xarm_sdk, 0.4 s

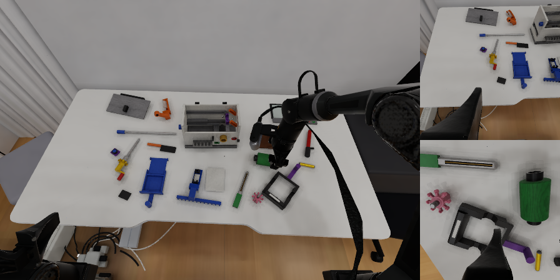R 344 -202 100, -3 -1 -100, 96 -28 -3, 67. L 84 305 340, 76 0 -65, -2 -100 -2, 100. Camera 22 -2 684, 54 2 -84, 3 -100 0
right.set_servo_cartesian([344.0, -202.1, 99.9, -178.3, 1.0, 73.7])
right.set_gripper_position(570)
left.set_servo_cartesian([84.4, 304.8, 340.1, -178.7, -49.2, -2.0])
left.set_gripper_position(850)

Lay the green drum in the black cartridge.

right.set_servo_cartesian([362.7, -192.4, 77.0, -179.2, 0.7, 78.7])
right.set_gripper_position(559)
